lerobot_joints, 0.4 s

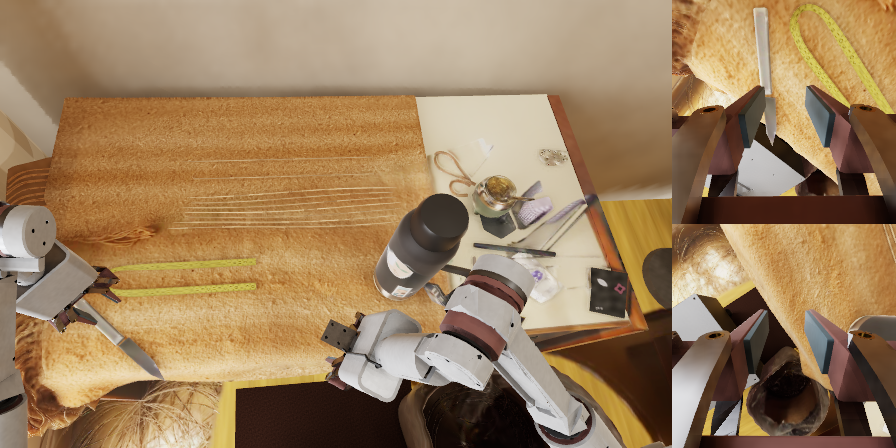R joints 159 -94 -130 -73 45 113 -8, 519 -16 170, 16 16 -97, 85 -52 5, 33. L joints -132 -101 92 -77 8 119 -52, 616 350 109, 0 0 -100, 73 -69 0, 37. Camera 448 50 779, 40 -11 -91, -8 -99 9
{"right_j1.pos": 159.1, "right_j2.pos": -93.8, "right_j3.pos": -129.8, "right_j4.pos": -72.6, "right_j5.pos": 44.6, "right_j6.pos": 113.4, "right_j7.pos": -8.2, "right_grip.pos": 42, "left_j1.pos": -131.8, "left_j2.pos": -101.4, "left_j3.pos": 92.4, "left_j4.pos": -76.8, "left_j5.pos": 7.7, "left_j6.pos": 119.0, "left_j7.pos": -52.3, "left_grip.pos": 47}

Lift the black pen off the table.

{"right_j1.pos": 156.2, "right_j2.pos": -89.0, "right_j3.pos": -126.1, "right_j4.pos": -74.8, "right_j5.pos": 45.9, "right_j6.pos": 114.3, "right_j7.pos": -12.7, "right_grip.pos": 41, "left_j1.pos": -131.3, "left_j2.pos": -101.3, "left_j3.pos": 92.2, "left_j4.pos": -77.1, "left_j5.pos": 7.8, "left_j6.pos": 118.9, "left_j7.pos": -52.4, "left_grip.pos": 49}
